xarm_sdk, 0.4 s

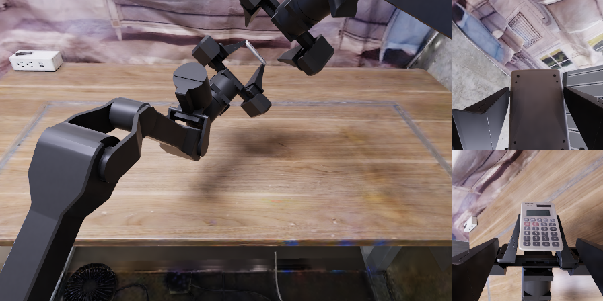R 535 -77 282, 69 31 -65, -27 -72 -64, 82. L 588 -61 227, 72 -61 34, 27 70 66, 52. Camera -35 20 495, 76 -4 -65, -3 -100 3
right.set_servo_cartesian([535.3, -76.7, 281.5, -135.7, -24.5, -42.8])
right.set_gripper_position(811)
left.set_servo_cartesian([587.6, -60.8, 226.7, 62.6, 41.8, 30.7])
left.set_gripper_position(516)

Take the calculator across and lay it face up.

right.set_servo_cartesian([560.0, -67.2, 253.7, -134.7, -22.8, -43.2])
right.set_gripper_position(759)
left.set_servo_cartesian([587.6, -60.8, 226.7, 62.6, 41.8, 30.6])
left.set_gripper_position(439)
